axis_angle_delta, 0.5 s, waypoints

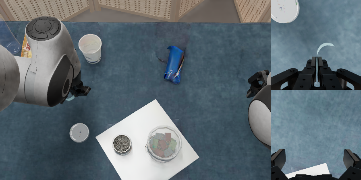R 321 -281 206, 0 0 -100, -95 -32 0, 85. L 408 205 74, 0 0 -100, 46 89 0, 2. Camera 71 7 896, 39 2 -92, 5 -100 0

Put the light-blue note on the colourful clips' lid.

right position: 0.0 0.0 0.0; gripper: 8.5
left position: -8.8 -17.7 4.4; rotation: 0.00 0.00 -1.00 14.1; gripper: 0.0
